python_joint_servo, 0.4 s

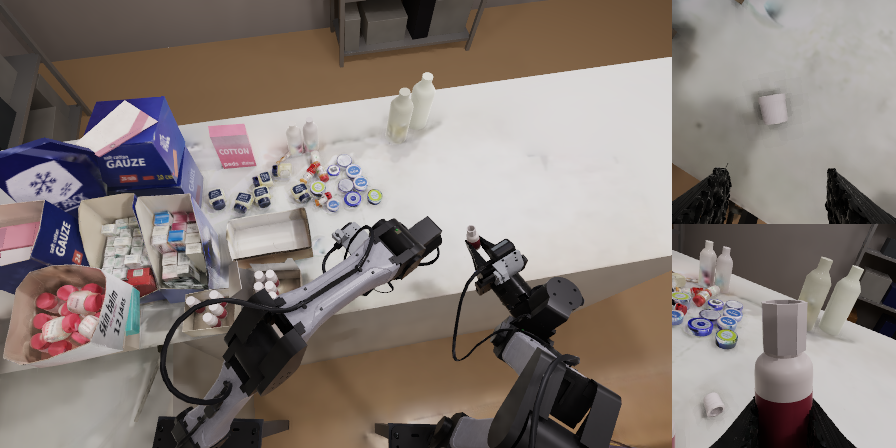R joints -32 92 27 54 -60 -26, 370 -291 160, 88 47 -11, 48 -83 28, 21. L joints -50 131 117 -78 -21 -94, 331 -64 89, 25 26 -93, 69 -72 -1, 49. Camera 52 -23 878, 44 1 -90, 3 -100 0
right.servo_j([-0.566, 1.612, 0.480, 0.942, -1.054, -0.446])
right.gripper.move(0.021)
left.servo_j([-0.869, 2.290, 2.045, -1.358, -0.363, -1.641])
left.gripper.move(0.049)

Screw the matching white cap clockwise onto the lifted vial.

right.servo_j([-0.571, 1.640, 0.487, 0.924, -1.050, -0.455])
right.gripper.move(0.011)
left.servo_j([-0.900, 2.459, 2.198, -1.483, -0.495, -1.929])
left.gripper.move(0.050)
